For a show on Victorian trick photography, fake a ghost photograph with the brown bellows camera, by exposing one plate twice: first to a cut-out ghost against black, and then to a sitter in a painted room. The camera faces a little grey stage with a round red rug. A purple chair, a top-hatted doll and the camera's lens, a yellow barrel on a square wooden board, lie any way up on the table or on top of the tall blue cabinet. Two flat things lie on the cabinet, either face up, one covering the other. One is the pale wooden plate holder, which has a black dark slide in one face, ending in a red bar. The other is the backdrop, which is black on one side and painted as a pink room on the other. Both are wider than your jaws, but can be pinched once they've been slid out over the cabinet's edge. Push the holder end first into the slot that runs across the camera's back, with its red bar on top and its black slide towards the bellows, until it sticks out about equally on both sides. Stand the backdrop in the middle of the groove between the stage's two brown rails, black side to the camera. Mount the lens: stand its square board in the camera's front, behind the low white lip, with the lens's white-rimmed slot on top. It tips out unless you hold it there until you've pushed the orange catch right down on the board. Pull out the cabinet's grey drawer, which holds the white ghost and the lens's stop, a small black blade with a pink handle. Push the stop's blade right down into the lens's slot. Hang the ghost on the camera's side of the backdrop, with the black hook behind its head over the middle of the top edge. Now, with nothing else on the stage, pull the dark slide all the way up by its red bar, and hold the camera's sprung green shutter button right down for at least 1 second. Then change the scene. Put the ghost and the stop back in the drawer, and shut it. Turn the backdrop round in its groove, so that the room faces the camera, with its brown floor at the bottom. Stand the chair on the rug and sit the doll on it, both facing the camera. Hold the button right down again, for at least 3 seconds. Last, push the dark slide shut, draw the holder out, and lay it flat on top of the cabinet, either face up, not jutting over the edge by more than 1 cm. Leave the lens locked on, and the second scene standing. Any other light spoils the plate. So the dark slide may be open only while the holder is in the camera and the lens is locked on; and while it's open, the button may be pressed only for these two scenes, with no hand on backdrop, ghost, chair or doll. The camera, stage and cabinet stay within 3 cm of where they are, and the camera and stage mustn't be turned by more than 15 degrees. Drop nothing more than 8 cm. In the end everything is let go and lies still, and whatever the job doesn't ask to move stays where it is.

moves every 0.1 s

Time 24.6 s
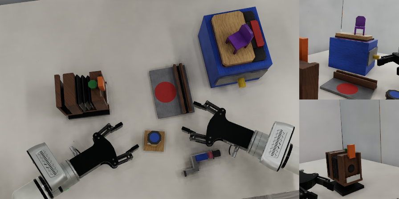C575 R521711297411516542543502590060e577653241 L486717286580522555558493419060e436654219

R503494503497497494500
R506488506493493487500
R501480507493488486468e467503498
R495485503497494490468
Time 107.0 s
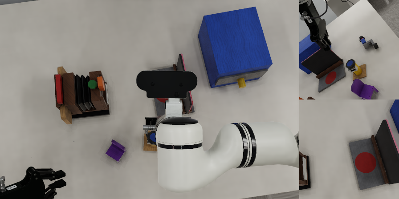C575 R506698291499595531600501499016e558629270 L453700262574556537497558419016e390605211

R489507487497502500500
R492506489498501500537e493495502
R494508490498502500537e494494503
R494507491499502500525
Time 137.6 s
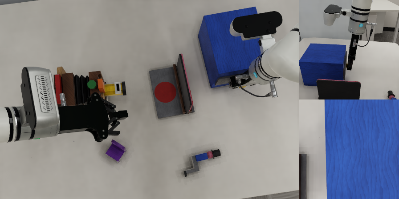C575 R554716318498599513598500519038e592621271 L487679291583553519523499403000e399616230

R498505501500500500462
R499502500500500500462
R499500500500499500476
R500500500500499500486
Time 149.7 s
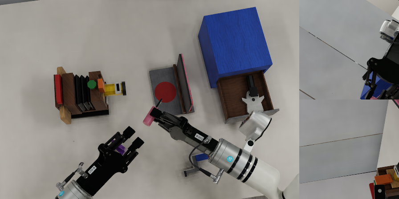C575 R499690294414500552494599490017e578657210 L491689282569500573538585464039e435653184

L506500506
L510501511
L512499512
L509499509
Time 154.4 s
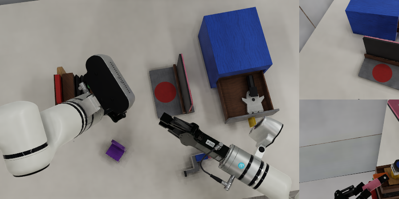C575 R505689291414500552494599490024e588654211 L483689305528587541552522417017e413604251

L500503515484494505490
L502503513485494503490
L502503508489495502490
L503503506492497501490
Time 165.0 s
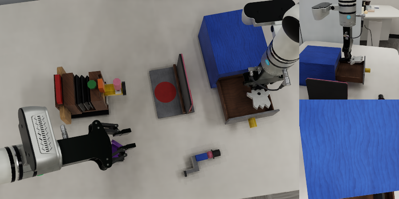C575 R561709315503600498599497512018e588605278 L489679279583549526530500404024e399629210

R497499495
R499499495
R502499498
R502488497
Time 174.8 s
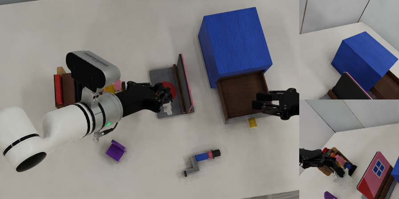C575 R556689301413545522547560565030e617631236 L507687307565563543573464442015e411620243

R536501508494508499500 L512502510506499510490
R525500506496505499500 L510503505504500508490
R511500503 L513504507505499509490
R502499500 L514503512506498511490
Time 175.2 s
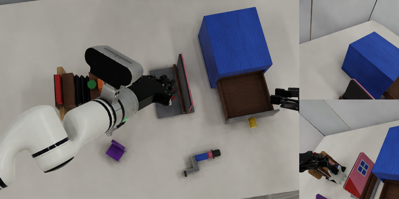C575 R564689303415547525552562559030e618629237 L510688312554568549579479442015e418626245

L517501510506500510490
Re497504500 L514502508505500507490
Re497504500 L511502507504499506490
R499503497 L509502505503499505490
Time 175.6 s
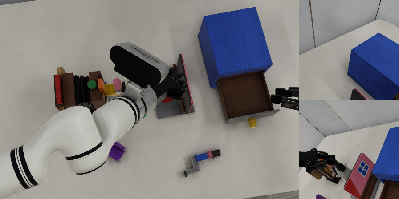C575 R564689303415547525552562559030e617630237 L514689315546570555581491442015e427629249

L509501504502500504490
L507502504502500503490
L506501504502500503490
L506502503502500504490
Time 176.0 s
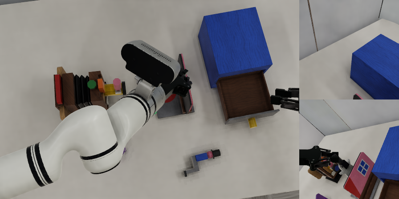C575 R564689303415547525552562559030e617630237 L515690318542570557582497443015e431629251

L506502503502500504490
L505501500
L503501499
L501501498
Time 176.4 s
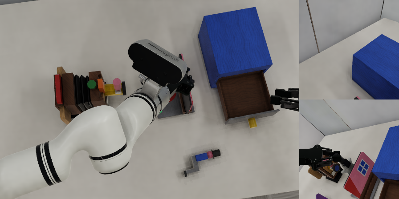C575 R564689303415547525552562559030e617630237 L517690318540571558582500443015e434629252

L502501498
L501501498
L501501498
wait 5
L500500501500500499490
L501500501500501498490
L505501502
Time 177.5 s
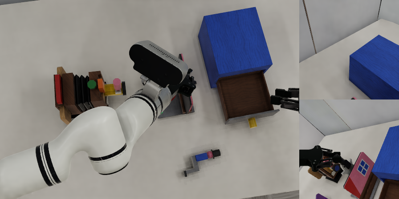C575 R564689303415547525552562559030e617630237 L517690318542570558582499442015e434630252

L508503503
L510501501
L508500500
L504504501
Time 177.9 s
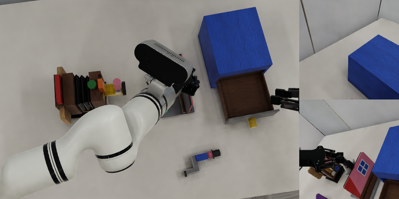C575 R564689303415547525552562559030e617630237 L520691319542570558582499442015e436630252

L503508501
L502510500
L501506500
L502504500
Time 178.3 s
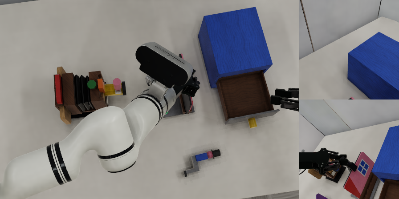C575 R564689303415547525552562559030e617630237 L520694319542570558582499442015e437632251

L502505500
L501507499
L501507499
L501506500
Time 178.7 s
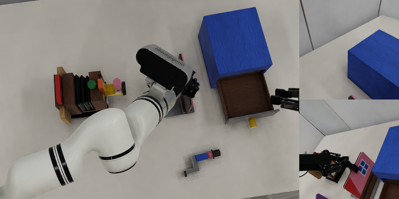C575 R564689303415547525552562559030e617630237 L520696319542570558582499442015e437633251

L502503500
hold
hold
hold
hold
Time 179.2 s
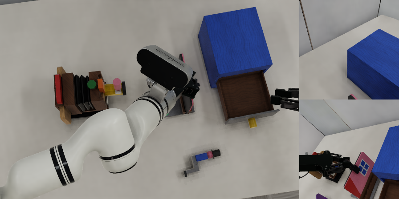C575 R564689303415547525552562559030e617630237 L520697319542570558582499442015e437633250

hold
hold
hold
L500500500500500500515
L500500500500500500515
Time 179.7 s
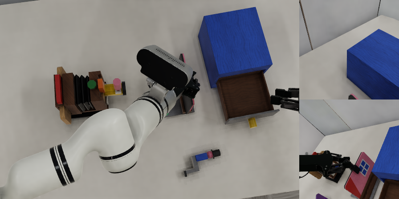C575 R564689303415547525552562559030e617630237 L521697319542570558582499442021e437633250

L500500500500500500513
hold
hold
hold
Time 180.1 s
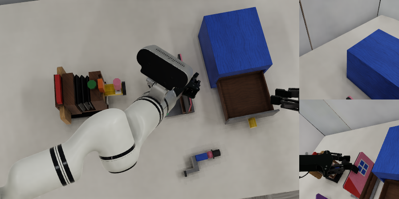C575 R564689303415547525552562559030e617630237 L521697319542570558582499442029e437633250

hold
L492488490
L485475480
L471478486495495502500
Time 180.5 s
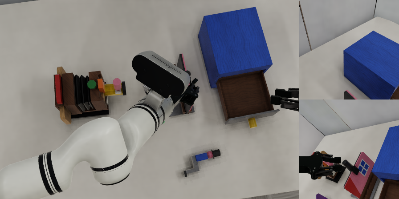C575 R564689303415547525552562559030e617630237 L518691313542571556582497442029e433632250

L462488494490490503500
L470493498492492503500
L472493498492493503500
L467493497490491503500
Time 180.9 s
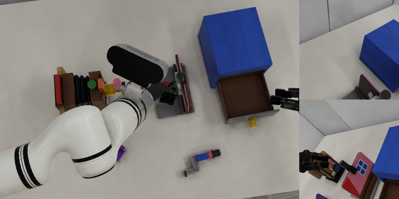C575 R564689303415547525552562559030e617630237 L505688311533580551588493453029e428626252

L472493500493492503500
L472495499492492503490
L468495499490491503490
L471495502493492503493
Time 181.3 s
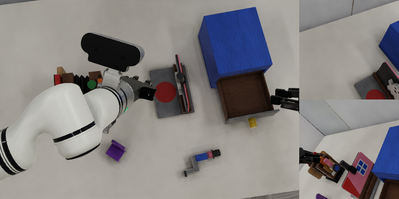C575 R564689303415547525552562559030e617630237 L493687310524587543593492465021e425620254

L472496501492492503500
L467497500489491503500
L472496502492492503500e497493502
L472497502492492503500e498495501
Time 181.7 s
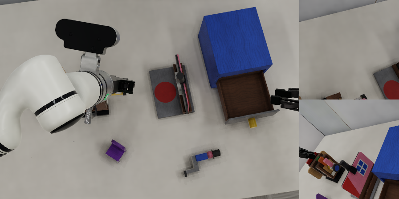C575 R564689303415547525552562559030e617630237 L482686310516593534597492477020e424616255

L469499500490491503500
L473498501492492502500
L474497501492492502500
L468497501490491503500
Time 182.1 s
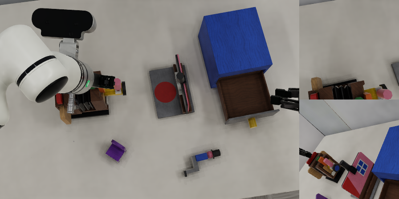C575 R564689303415547525552562559030e617630237 L470686310509597522599493489020e424613256

L473497502493492503500
L476496502493493502500
L474497500491493502500
L473496502492492503500
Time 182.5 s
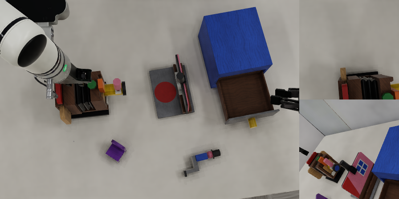C575 R564689303415547525552562559030e617630237 L459686310504599511600496501020e425609258

L487497501496495501500
L490497501497496501500
L488497500496496501500
L487497501496496501500
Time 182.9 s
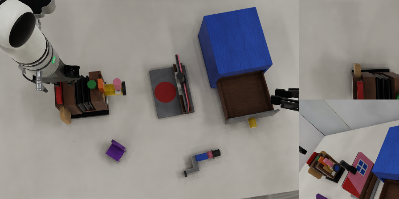C575 R564689303415547525552562559030e617630237 L453685310502600505600498507020e427607259

L491497501497497501500
L493497501498498501500
L495498500498499500500
L494499500498498500500
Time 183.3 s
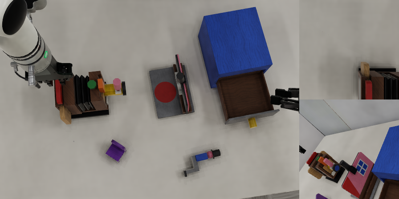C575 R564689303415547525552562559030e617630237 L450685310501600502599499510020e428605260

L494498500498498501500
L495498500498498501500
L498499500
hold
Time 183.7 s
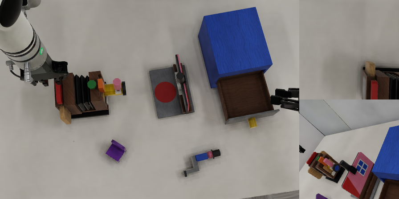C575 R564689303415547525552562559030e617630237 L448685310500600500599500513020e430605261

hold
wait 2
L500514500
L500530499
L499527498
